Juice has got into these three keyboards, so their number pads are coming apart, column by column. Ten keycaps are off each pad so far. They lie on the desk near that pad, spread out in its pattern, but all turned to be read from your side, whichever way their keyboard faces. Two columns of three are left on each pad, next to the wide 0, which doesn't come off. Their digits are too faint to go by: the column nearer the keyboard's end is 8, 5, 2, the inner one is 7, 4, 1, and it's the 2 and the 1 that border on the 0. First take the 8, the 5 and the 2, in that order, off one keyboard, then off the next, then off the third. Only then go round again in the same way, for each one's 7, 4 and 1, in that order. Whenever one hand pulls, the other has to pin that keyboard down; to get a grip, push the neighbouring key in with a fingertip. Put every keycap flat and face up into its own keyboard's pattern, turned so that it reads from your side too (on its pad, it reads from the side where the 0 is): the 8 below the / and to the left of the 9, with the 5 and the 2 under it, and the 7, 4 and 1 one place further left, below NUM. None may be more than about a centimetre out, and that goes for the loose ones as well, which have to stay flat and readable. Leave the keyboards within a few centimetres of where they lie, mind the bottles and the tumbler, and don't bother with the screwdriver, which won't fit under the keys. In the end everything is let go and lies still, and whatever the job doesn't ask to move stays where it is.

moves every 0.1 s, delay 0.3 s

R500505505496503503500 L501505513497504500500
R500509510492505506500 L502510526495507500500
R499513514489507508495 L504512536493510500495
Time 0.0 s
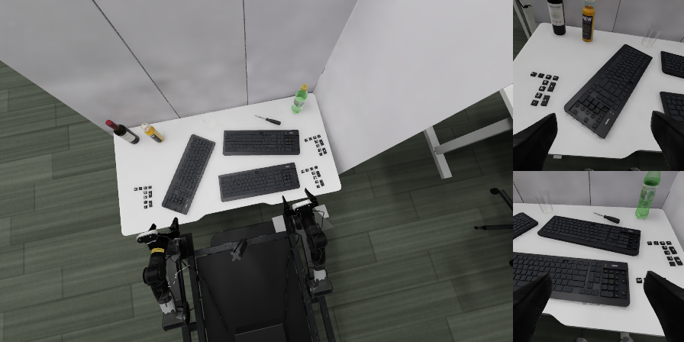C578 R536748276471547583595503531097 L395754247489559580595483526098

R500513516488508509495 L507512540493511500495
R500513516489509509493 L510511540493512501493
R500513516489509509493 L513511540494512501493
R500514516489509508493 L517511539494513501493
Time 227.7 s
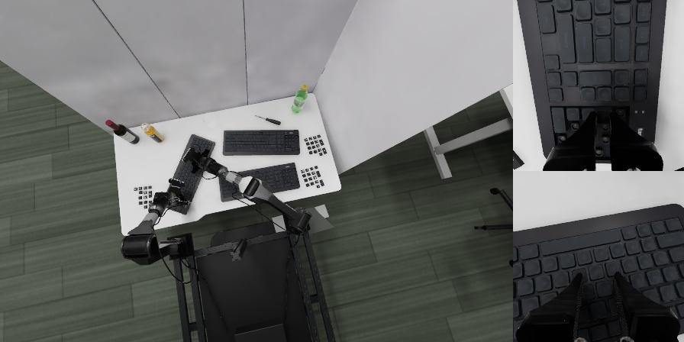C578 R410801328448579532552500585030 L394800277497599510594506468013

R501513495 L501495498
R501513495 L501496499
R501513495 L501498500
R501513494 L501498501
R501513495 L500499502
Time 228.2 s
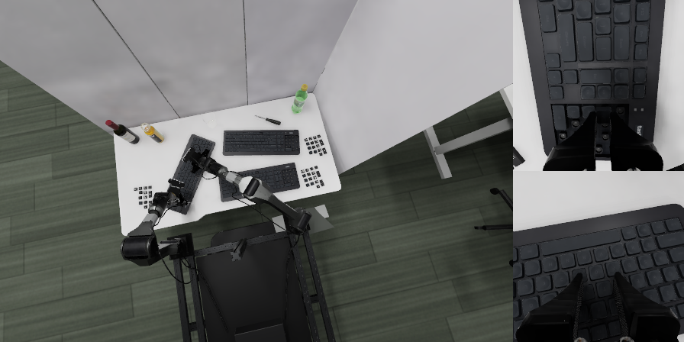C578 R410801328448579532552500585030 L394799277497600509594506468013

R501513495 L500499502
R501513495 L500499502
R501513495 L500499502
R501513495
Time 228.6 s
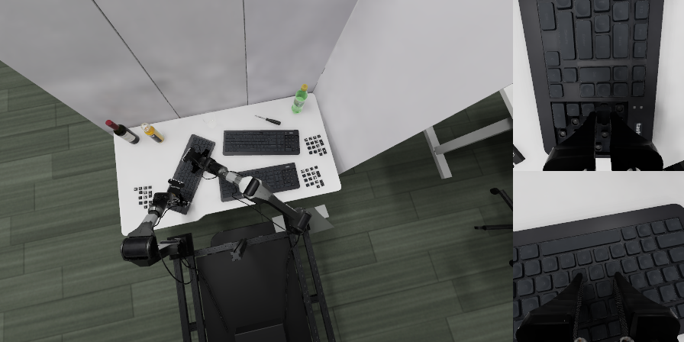C578 R410801328448579532552500585030 L394799276497600509594506467013

R501513495
R501513495
R501513495
R501513495
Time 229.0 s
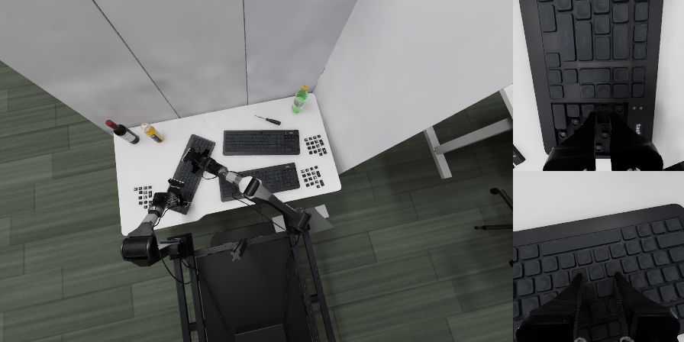C578 R410801328448579532552500585030 L394798277497600509594506467013

R501513495 L493496501501492499500
R501513495 L486492501503484499500
R501513495 L480490502503478499500
R501513495 L478491502502475499500
R501513495 L477493502501474498500
R501513495 L477495502500473498500
R501513495 L476497502500473498500
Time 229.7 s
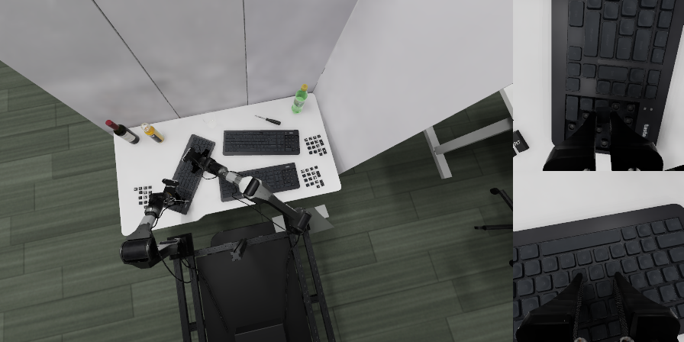C578 R410801328448579532552500585030 L389796277496599511598506483013

R501513495 L476499502499474498500
R501513495 L476501501498474497500
R501513495 L476502501498474497500
R501513495 L476502501498473497500
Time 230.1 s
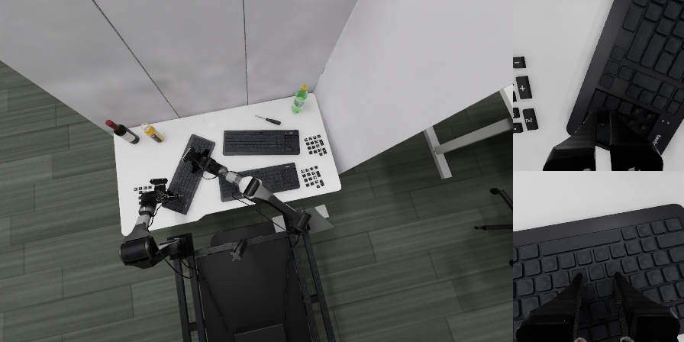C578 R410801328448579532552500585030 L381794278494599511599504512013

R501513495 L475502501498473498500
R501513495 L475502501498474498500
R501513495 L475502501498474498500
R501513495 L474502500498474498500
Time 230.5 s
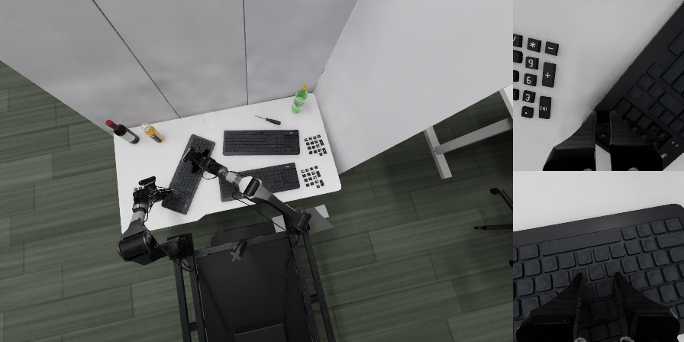C578 R410801328448579532552500585030 L373793279494599509592502540013

R501513495 L473503501499473498500
R501513495 L473503501499473498500
R501513495 L473503501499474497500
R501513495 L473503501499474497500
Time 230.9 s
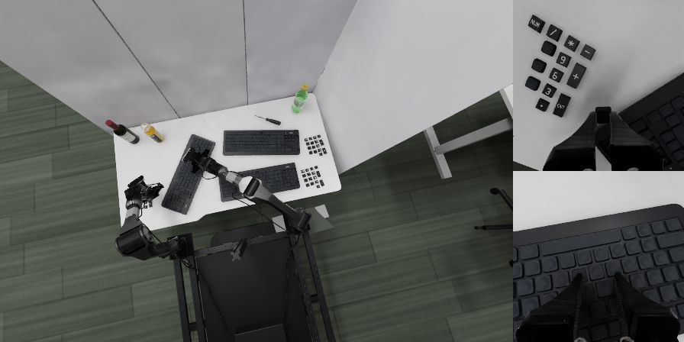C578 R410801328448579532552500585030 L364793279493600506577501564013

R501513495 L473504501499474498500
R501513495 L473505501499473498500
R501513495 L472505501499473498500
R501513495 L471505501499473498500
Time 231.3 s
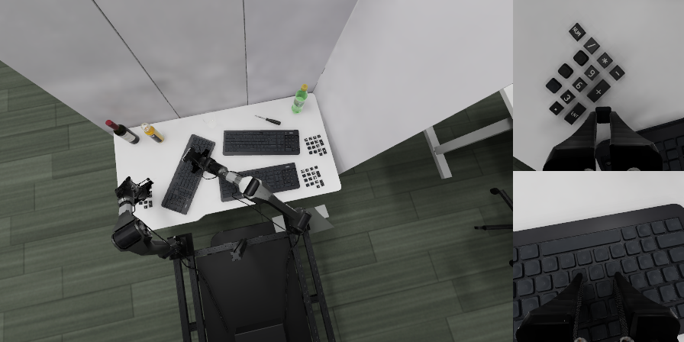C578 R410801328448579532552500585030 L355793280494600504555500583013

R501513495 L471506501499474498500
R501513495 L472509501498474498500
R501513495 L474511501498475497500
R501513495 L483509500498482498500
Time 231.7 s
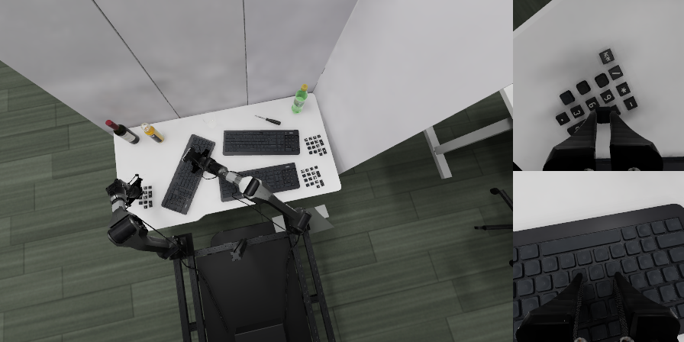C578 R410801328448579532552500585030 L346794281494600502529499596013

R501513495 L486510499498485498500
R501513495 L488511499498486498500
R501513495 L488511499498487498500
R501513495 L490510499498488498500
